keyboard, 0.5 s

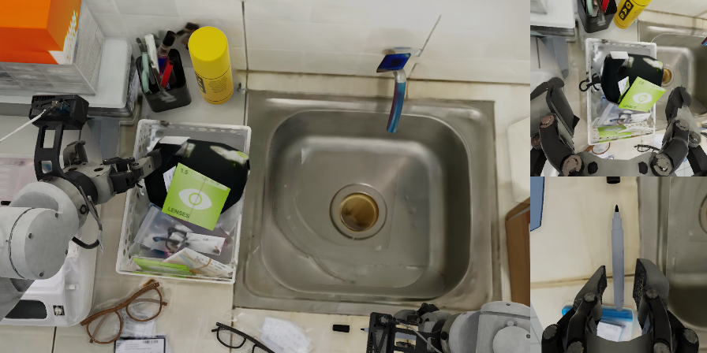R 231 1099 5, -38 92 6, 14 -1 99, 31. L -203 871 248, 30 73 61, 95 -32 -8, 103. Camera 1118, 0 97 24, 100 0 0

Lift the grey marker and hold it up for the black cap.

R> f5 x31 L> d26 f27 s43 k3 q3 l9 x14
